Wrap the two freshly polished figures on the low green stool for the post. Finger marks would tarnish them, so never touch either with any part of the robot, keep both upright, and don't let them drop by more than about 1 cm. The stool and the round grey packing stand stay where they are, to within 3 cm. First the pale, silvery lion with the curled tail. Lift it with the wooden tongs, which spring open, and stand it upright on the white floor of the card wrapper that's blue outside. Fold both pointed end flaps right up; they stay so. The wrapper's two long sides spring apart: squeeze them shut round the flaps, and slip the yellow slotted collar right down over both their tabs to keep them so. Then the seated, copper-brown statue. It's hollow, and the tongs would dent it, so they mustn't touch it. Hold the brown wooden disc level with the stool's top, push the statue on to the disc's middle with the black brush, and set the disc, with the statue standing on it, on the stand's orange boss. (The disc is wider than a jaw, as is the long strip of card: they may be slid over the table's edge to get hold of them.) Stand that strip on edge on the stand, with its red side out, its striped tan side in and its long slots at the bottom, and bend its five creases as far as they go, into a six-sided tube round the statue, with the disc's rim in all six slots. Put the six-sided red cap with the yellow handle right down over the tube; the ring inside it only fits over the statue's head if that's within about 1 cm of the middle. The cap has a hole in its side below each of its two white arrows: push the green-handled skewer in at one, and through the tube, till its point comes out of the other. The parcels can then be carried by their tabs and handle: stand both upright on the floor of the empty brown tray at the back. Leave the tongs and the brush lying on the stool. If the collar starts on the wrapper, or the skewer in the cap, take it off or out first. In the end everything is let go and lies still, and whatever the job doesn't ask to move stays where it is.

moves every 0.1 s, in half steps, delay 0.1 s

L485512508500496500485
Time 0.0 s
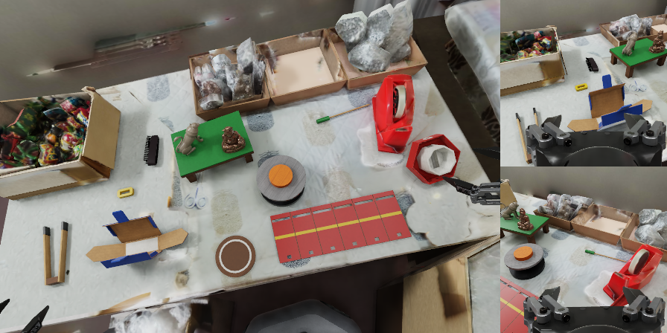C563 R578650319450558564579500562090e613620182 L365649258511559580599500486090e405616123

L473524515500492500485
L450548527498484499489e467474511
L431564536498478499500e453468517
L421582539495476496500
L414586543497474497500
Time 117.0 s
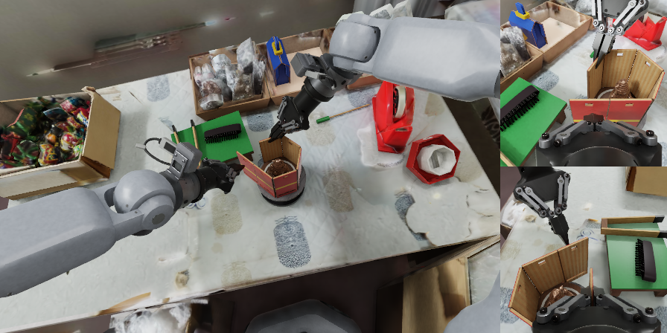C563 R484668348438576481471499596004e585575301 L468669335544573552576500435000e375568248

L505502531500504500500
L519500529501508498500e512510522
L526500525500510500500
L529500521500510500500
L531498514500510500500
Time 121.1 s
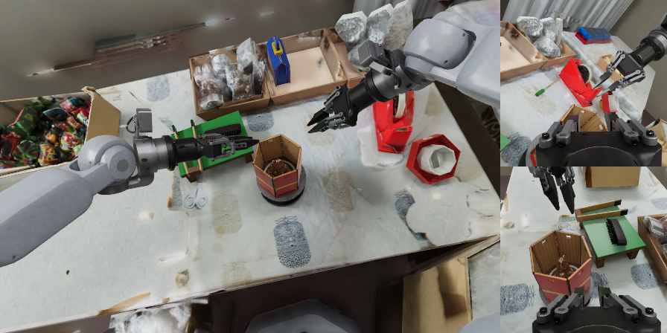C563 R512660350432573504505498600019e611579276 L479647339587538531549436440036e369581246

R612512496503548511500e582606360 L523464501478494449500e493564504
R612512494502548513500e562618356 L523466501476494449500e496564505
R611512493503548511500 L521468500476496453500
R614518490500548506500 L520472497479496458500
R609522485499548504500e502596373 L517476499485498466500
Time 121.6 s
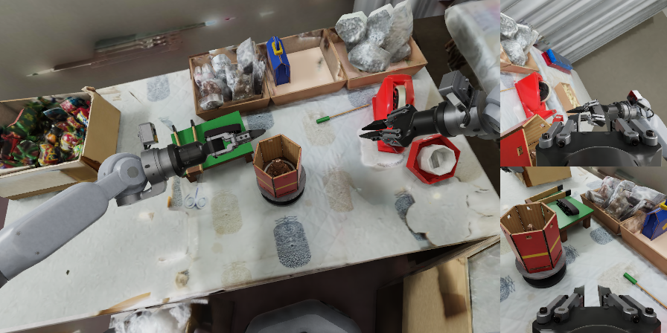C563 R543667348436568535547500588019e628603242 L485638338595503531516410459036e369594248

R611524483498548501500e492582381 L515484498489498474500
R605526477496546501500 L508490502496498486500
R608530474495546496500 L504496501
R608536468493548494500 L502496501
R606538465492548493500e496456430
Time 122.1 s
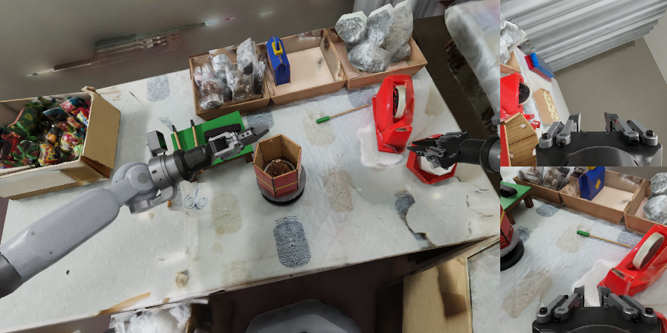C563 R572676342457572555580502560019e626619215 L487635338594491532503406465036e369599249

R597538462490542493500e503436449 Le504488507
R590536464488536492500 Le506486508
R566524476493526494500
R544514486497518497500
R518504495498510499500e503474497
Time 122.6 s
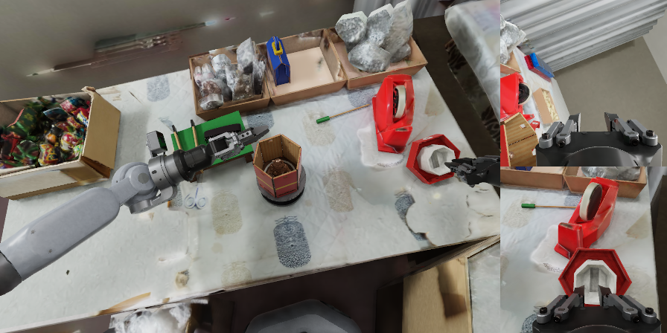C563 R593686334481579559595500531019e625611203 L487635338594491532503407465036e370598250

R508498500e503478503
R501492504
R501492504
R501492504
R501494504
R501494504
R501494504
R501494504
R501494504
R501496502
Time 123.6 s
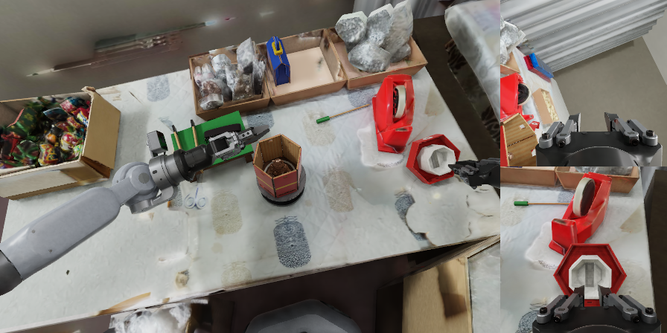C563 R595686333483579559596500529019e625608203 L487635338594491532503407464036e370598250

R501496502
R501496502
R501496502
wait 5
R499500502502500501540
R499500502502500501540
R501502498500500500540
R501502498498500499540
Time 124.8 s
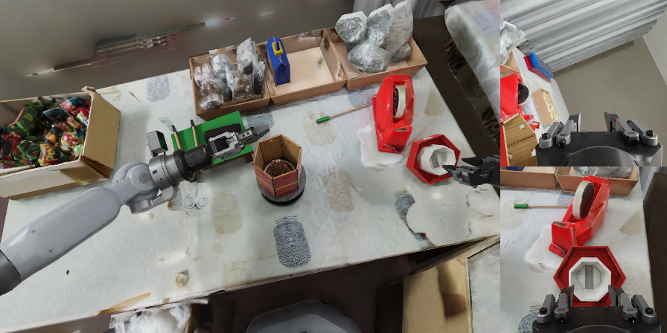C563 R595685334482578559596500529056e625608203 L487635338594491532503407464036e370598250

R501502498498500499529
R499500502500500500515
hold
hold
hold
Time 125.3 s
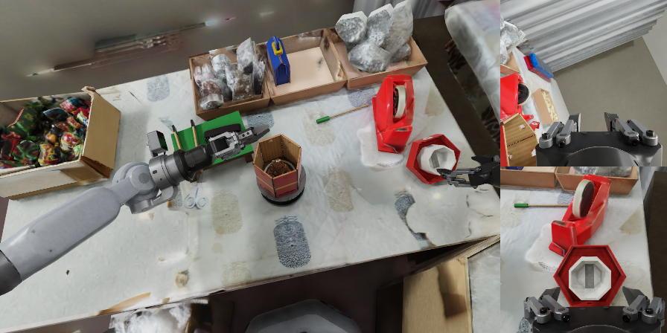C563 R595686334482579559596500528089e626608204 L487635338594491532503407464036e370598250

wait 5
R495514511499500498500
R491528524
R485538531498500499500e517470561
R491544531496502499500e517460568
R494546521
R497540518
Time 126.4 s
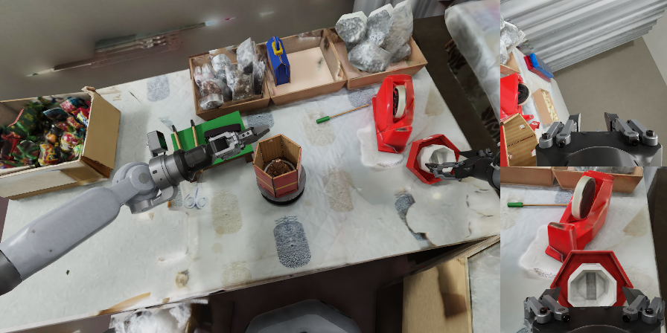C563 R592693341484579559596499528089e628603215 L487635338594491532503407464036e370598250

R500524506
R502508501e501488511
Re501490504
hold
hold
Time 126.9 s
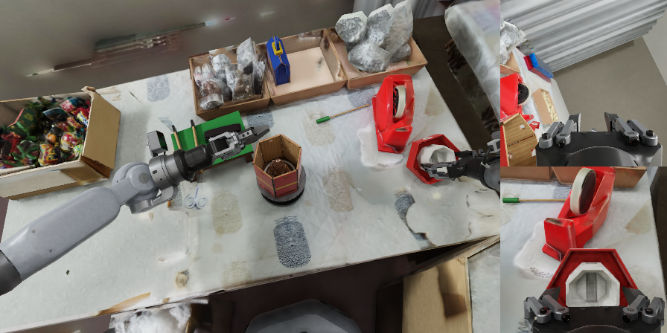C563 R592697342484580558596499528089e629601220 L487635338594491532503407464036e370598250

hold
R502500499501500498460
R502500501501500498460
R498500499500500500460
R498500499500500500460
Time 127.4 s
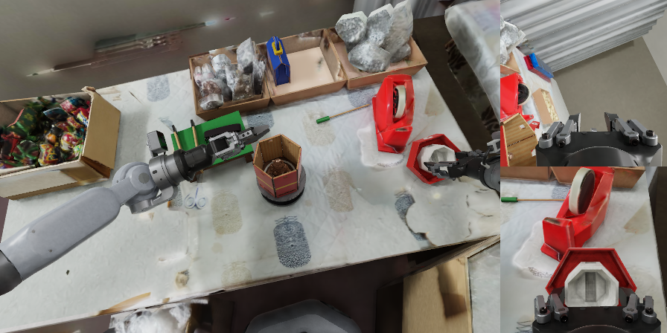C563 R592697343485580558596499527072e629601220 L487635338594490532503407464036e370598250

R498500499500500500460
R496500499500500500460
R496500499
R496500499
hold
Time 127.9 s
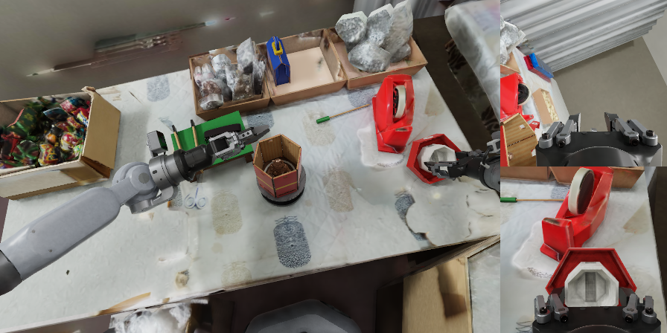C563 R592697343485580558596498527072e629601219 L487635338594490532503407464036e370598250

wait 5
R498484499
R500466500
R493434504512498510490
R484412504523494520490e491486441
R479402502530494526490e488484430
R476404497531492528490
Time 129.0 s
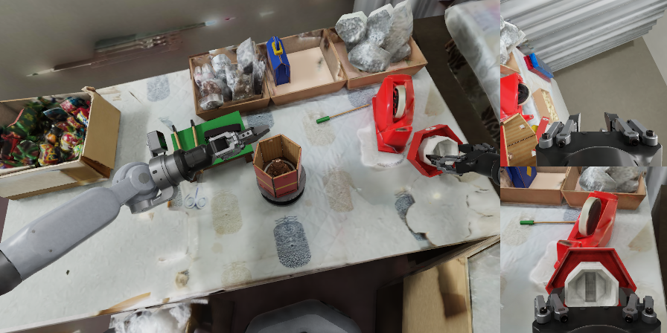C563 R589683343475572565595505531072e628601211 L487635338594490532503407464036e370598250

R459408496527492535490
R451414498522492538490
R430428498513492541490
R420446495501492544490
R407456495495490544490
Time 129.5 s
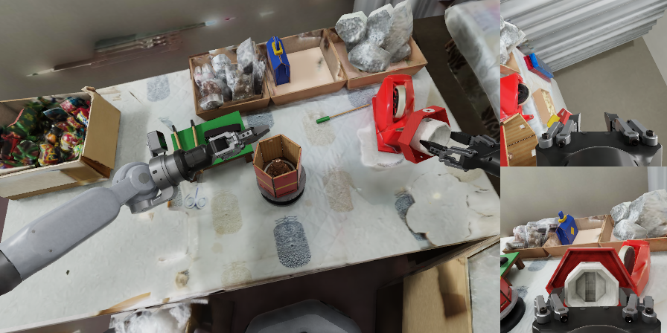C563 R574662341449546573586531540072e625603202 L487635338594490532503407464036e370598250

R405462497491490543490
R404464494491490545490
R404464494491490545490
R404466494491490543490
R402464494491488543490
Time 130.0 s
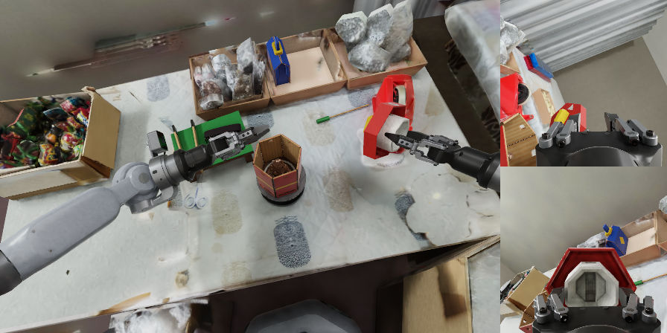C563 R550652340428525565562566543072e627606209 L487635338594490532503407464036e370598250

R402464492489488545490
R404466492489490545490
R402466492491490543490
R400468491491488543490
R407470491490488541490
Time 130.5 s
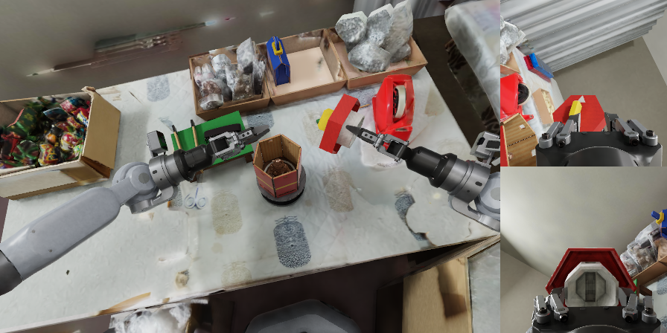C563 R525642339418498557526588540072e629605227 L487635338594490532503407464036e370598250

R415476491489488536490
R433482493494492527490
R448490493494494519490
R475500494495496511490
R491504495
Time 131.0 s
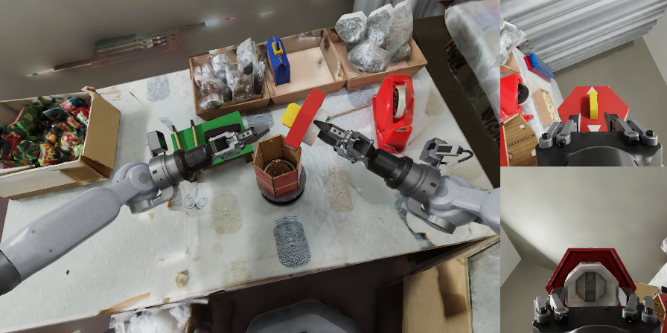C563 R508635337417479552498593536072e626597254 L487635338594490532503407464036e370598250

R502504501
hold
hold
L519494508499500502500
L536488513501500504500
L551484517
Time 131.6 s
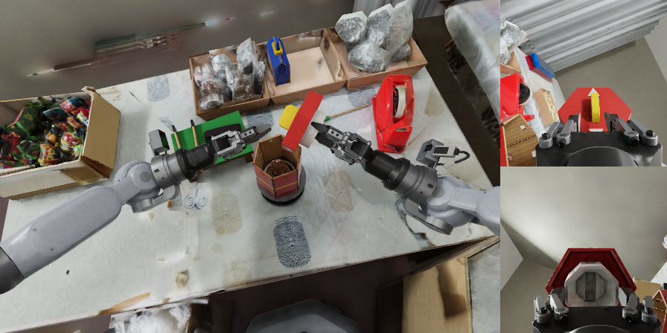C563 R507636337417478551497594535072e625596256 L489635339594492532504406465036e371597251

L555486519501500502500
L549492517
L539494516
L520498510
L505500506
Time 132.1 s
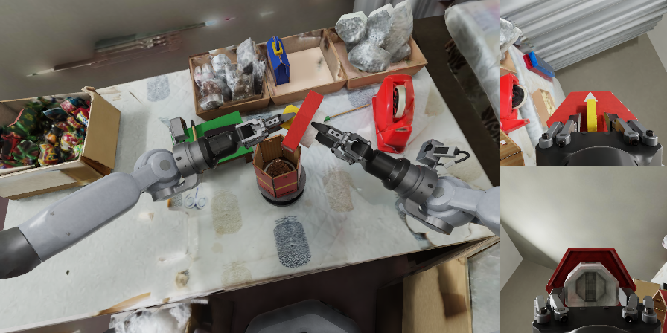C563 R507636337417478551497594535072e625596256 L501632342595493532505407464036e376597258

L497500503
L497500503
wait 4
L499500502500500500464
L499500502500500500464
L500500500500500500476
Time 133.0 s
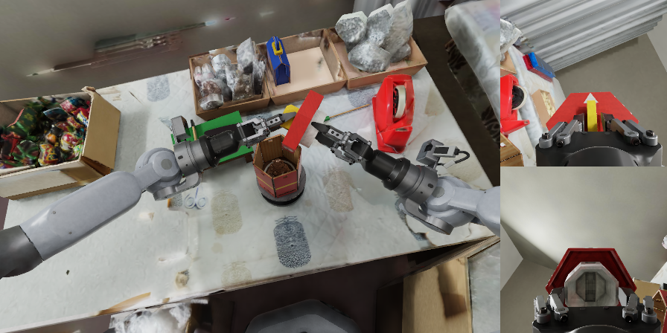C563 R507636337417478551497594535072e625596256 L501632343594493532505407464018e376597258

L501500498500500500489
L501500498500500500489
L501500498500500500489
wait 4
R499500502501500498519
R499500502500500500519
R500498500500500500517
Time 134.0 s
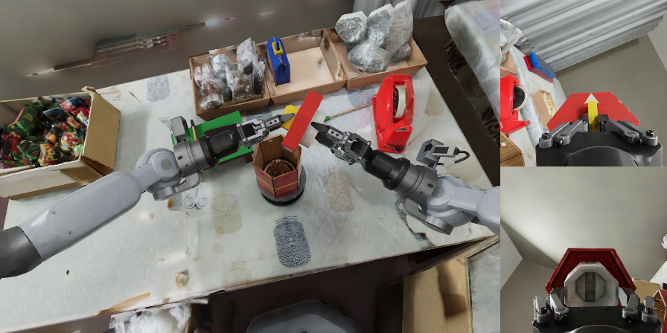C563 R507636337417479551498594535079e625596256 L501633343594493533506407464012e376597258

R499496498502500501505
R499496498
R497494495
R497496495
R515500486
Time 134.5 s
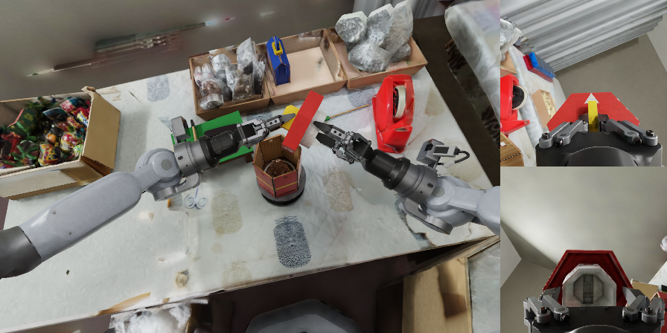C563 R507636338417479552498594535089e625596255 L501633343594493532505407464012e376597258

R530504478
R548514473507496496500
R556520467514494489500
R543524488528490477500
R520524502538486470500
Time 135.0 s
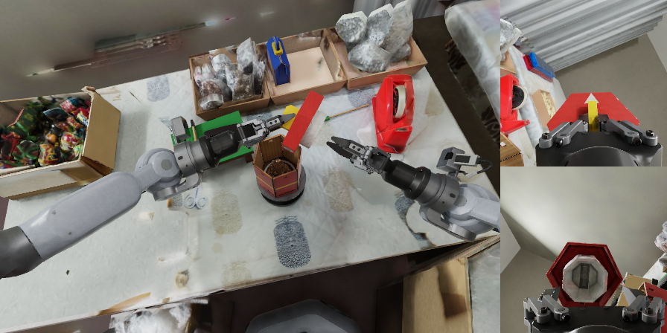C563 R516641331414482547503591542089e628600244 L501633343594493532505407464012e376596258

R509524511544484465500 L498500499505500510490
R509526511544484465500 L494500498508500521490
R507524512544484465500 L489494495517498534490
R505526510544482465500 L486496490524500545490e483442472
R505524510542482465500 L487492488527500550490e486436471
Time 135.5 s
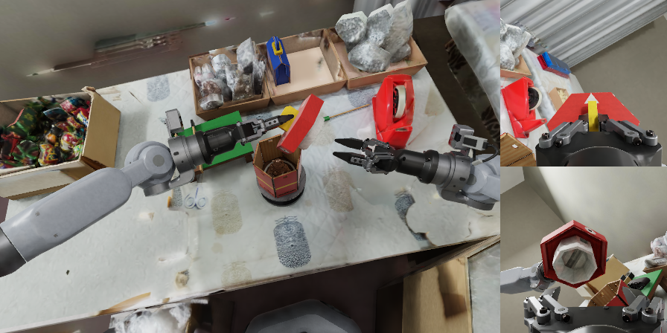C563 R519650332404497529520564574089e627599248 L500633343594509533524413456012e375589256

R507524512542484465500 L486488490527498550490
R505522512544484465500 L488486486527500550490
R503524509544482465500 L488492486526500552490
R503522509542482465500 L488494486526500552490
R505524510542482465500 L489494482528500552490
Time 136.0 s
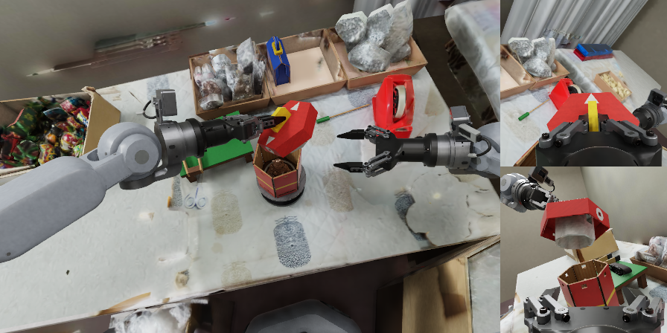C563 R521659335404522518523523595089e626597251 L495632341581541541558446439012e375571249

R503520509541484468500 L489498482528500554490
R500518506536484471500 L489498482526500554490
R497512503528488477500 L490516484524500547490
R497508503522490482500 L491536487521500542490e530470511
R497502497511494491500 L495560488510500524490e516502524
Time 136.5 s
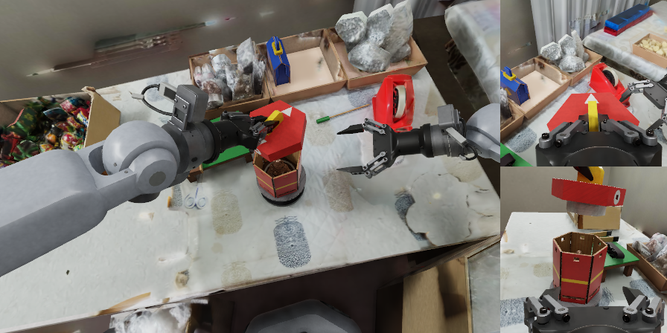C563 R523665337411542516512488599089e626597252 L491633340556562555574493433012e381556247

R497494497 L503568489502502509490
R497496497 L497566495
R497496497 L500556494
R497496497 L499530498
R497496497 L499514496
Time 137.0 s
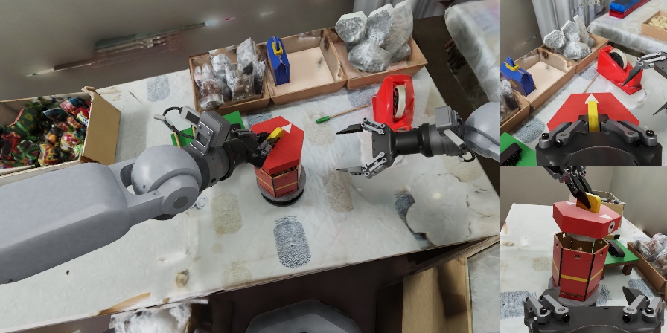C563 R523666337411543517511485598089e626597251 L491646338552564557574501432012e383558252

R497498497
R497498497
R497498497
R497498497
R499498498
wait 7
L500510500
L502522501502498499490
